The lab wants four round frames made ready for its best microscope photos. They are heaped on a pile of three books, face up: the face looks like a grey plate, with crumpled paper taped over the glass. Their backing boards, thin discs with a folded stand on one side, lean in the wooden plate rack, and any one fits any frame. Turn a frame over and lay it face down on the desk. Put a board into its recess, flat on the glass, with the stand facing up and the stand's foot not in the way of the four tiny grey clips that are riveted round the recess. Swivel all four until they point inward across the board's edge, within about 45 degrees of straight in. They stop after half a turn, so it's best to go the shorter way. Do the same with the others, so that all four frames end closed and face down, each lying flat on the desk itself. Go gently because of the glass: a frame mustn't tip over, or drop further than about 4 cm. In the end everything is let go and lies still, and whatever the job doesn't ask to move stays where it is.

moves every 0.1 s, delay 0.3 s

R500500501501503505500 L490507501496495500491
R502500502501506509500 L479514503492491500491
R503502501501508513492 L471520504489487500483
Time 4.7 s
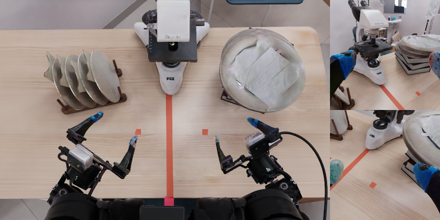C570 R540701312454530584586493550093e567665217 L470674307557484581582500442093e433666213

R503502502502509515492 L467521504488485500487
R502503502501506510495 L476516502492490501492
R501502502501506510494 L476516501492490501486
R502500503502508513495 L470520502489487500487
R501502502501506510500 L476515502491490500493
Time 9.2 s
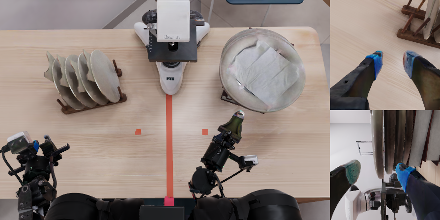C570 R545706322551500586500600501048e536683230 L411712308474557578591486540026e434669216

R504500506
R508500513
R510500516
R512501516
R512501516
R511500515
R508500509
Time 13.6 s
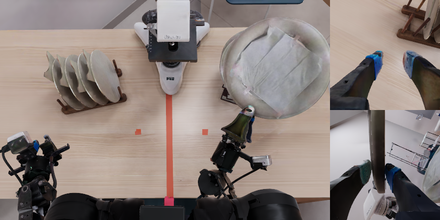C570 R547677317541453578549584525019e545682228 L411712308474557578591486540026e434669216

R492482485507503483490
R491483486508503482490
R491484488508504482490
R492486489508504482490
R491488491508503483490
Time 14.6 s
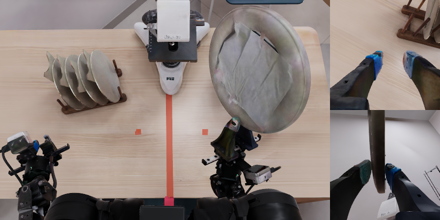C570 R535657306500417556585530544019e551680227 L411712308474557578591486540026e434669216

R488501497507503483490
R488502498507503483490
R488504500507503483490
R488506501507503483490
R488509503506503483490
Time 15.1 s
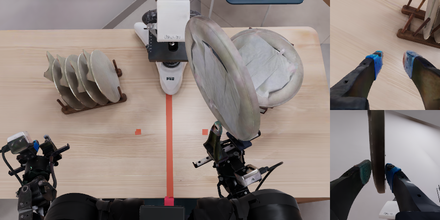C570 R526656303473415544589495545019e554681230 L411712308474557578591486540026e434669216

R489510504506503483490
R490512504506503483490
R490512504505502484490
R491514505505502484490
R492515505506502484490
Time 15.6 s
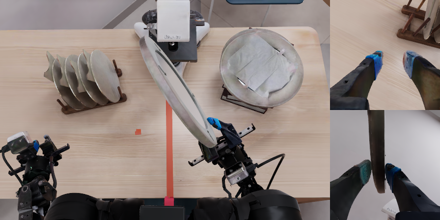C570 R516659303444425534580459544019e558680235 L411712308474557578591486540026e434669216

R492517505506502484490
R493517505505502485490
R494518504505502485490
R494519504506502485490
R494520504506501485490
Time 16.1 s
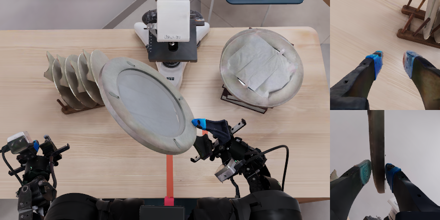C570 R508668305420447527560430539019e563679239 L411712308474557578591486540026e434669216

R495521503505501485490
R496522502505501486490
R495522501506500486490
R495523501506500486490
R494524500506500486490
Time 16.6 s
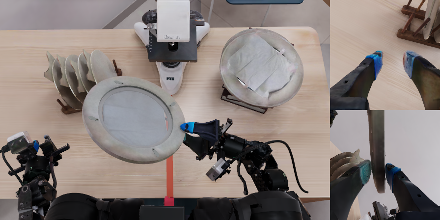C570 R503681305406476522531411533019e566678243 L411712308474557578591486540026e434669216

R492525498505499486490
R491526497505499486490
R487525497506499487490
R484522497507498488490
R486507498505499496490
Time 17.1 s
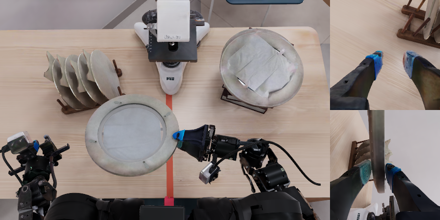C570 R500698304402509518496403526019e568677245 L411712308474557578591486540026e434669216

R484502499505499499490
R482504499505499498490
R482507499504499497490
R484502498504499500490e501500508
R486499499504499502490e503498509
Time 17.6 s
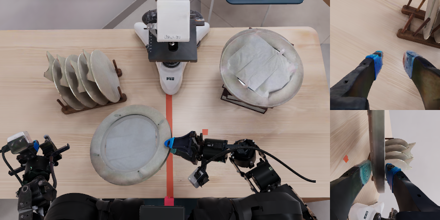C570 R495711303407532517471406517019e567678247 L411712308474557578591486540026e434669216

R489498499503499502490
R491499498502499501490
R491499499502500502490
R489496499502500503490e503498509
R488496499502500504490e504497511
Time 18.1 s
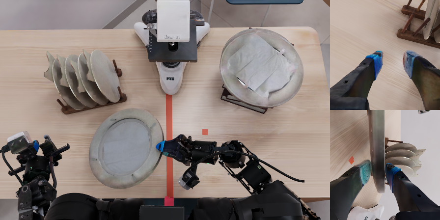C570 R490716302410541516461409511019e567678250 L411712308474557578591486540026e434669216

R490497498502499503490
R493496498501499504490
R495494500500500504490
R495492500500500505490
R495492499500500506490
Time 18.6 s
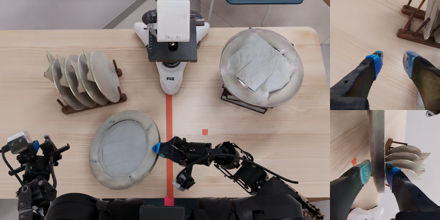C570 R487719301412545517456411508019e567678253 L411712308474557578591486540026e434669216

R494491499501500506490
R494491499500500506490
R496495499500500504490
R497496499500500503490
R498498499
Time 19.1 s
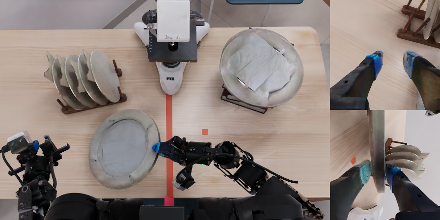C570 R487718302411543518458410509019e567678254 L411712308474557578591486540026e434669216

R499500499
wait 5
R502508503
R504517507
R504523507
R503522505e496501513
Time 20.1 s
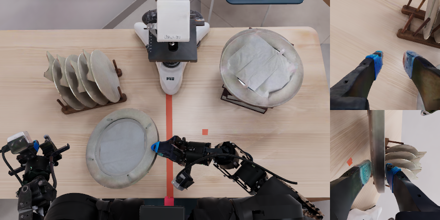C570 R486717302410540518461409508019e567678254 L411712308474557578591486540026e434669216

R503519502500500499522e499499513
R505517501501499498522
R507521501500500494536
R507525501498500490521
R505526499496500485519
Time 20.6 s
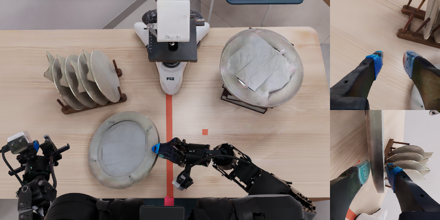C570 R487726303409538517463408508030e564679257 L411712308474557578591486540026e434669216

R505525501497500482510e502496515
R503521501497499481507e503494519
R504519500497498480500
R506517501497499479500
R505515501497500480500
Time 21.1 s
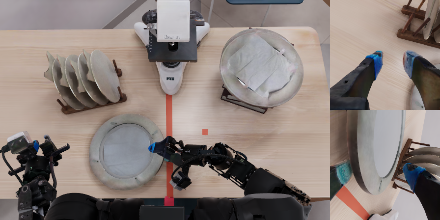C570 R487735303418554516447416512067e563679261 L411712308474557578591486540026e434669216

R505508501498500487500e500495515
R509505501500499491500e505493513
R518505500501498493500
R525505500501500495500
R526497499500501495500
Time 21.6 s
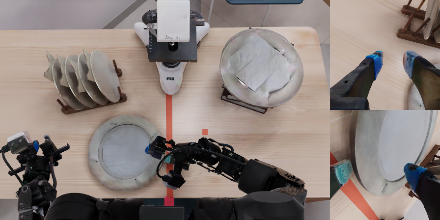C570 R486741303434574511428433516069e562678267 L411712308474557578591486540026e434669216

R523489498500501495500
R519479498500500496500
R519474499500501496500
R515485501501501496500
R511498502501500496500
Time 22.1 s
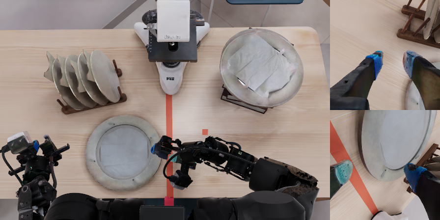C570 R492736302434575512427433515069e567675267 L411712308474557578591486540026e434669216

R511506502500501495500
R512507502500501495500
R511507502500501495500
R511507502500501495500
R508505502500501496500
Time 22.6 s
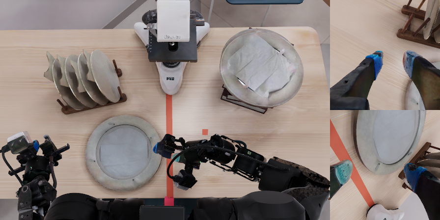C570 R493729301434574511427433515069e571672266 L411712308474557578591486540026e434669216

R505503501
R503502501
R502501501
hold
hold
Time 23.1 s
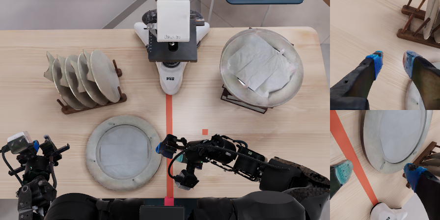C570 R495731301437577512425436515069e572671266 L411712308474557578591486540026e434670216

R502498501498502504500 L513503508504501499500
R503495502495504509500 L526506515508502498500
R504496503496504506500 L524506513506501498500
R505498502496504506500 L524507512506501498500
R503495501495504510500 L527506516509502498500
R506495502494505510500 L534510518509503497500
R504498501496503505500 L522506512505502498500
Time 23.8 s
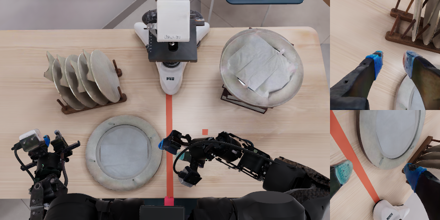C570 R496728303430570512433429522069e573671265 L418713313476548584592482536026e437673218

R503497502496503506500 L523505512505502498500
R502495502495505509500 L528505516508502499500
R505495503494506510500 L536508519509502497500
R504498500496503506500 L523506512505502497500
R504498501496503506500 L523504512505502498500
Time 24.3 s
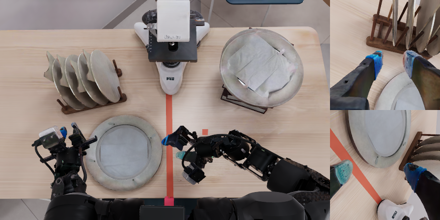C570 R498726305422562511444423531069e574670264 L429716320480539590592476531026e442678222

R503495502495504509500 L527504515508502499500
R505495503494506510500 L536506518509502497500
R504498502496504506500 L523505512505502498500
R505497502495504508495 L524504512505502498500
R505492503493506512495 L528504515507502499500
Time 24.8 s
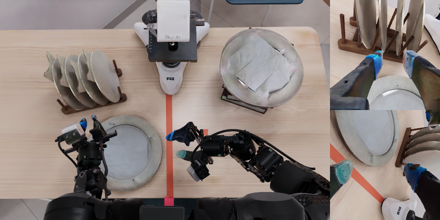C570 R500723306414550512458419541069e575670262 L442718327483527595592470525026e449683227

R504496503495505509500 L526504513505502498500
R504495502495505510500 L512502506e497502508
R505492503492507514500 L503499502e491500503
R506492504491508515500
R506492504491509516500
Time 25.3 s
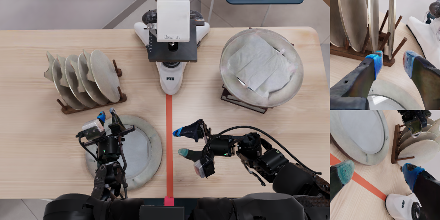C570 R503720308408536516477418553065e575671260 L454720332486519597591464520026e454686233

R506492504492509516500
R506493503492508516500
R505493503492508516495
R506493504492508516495
R506493503492508516500 Le493499502
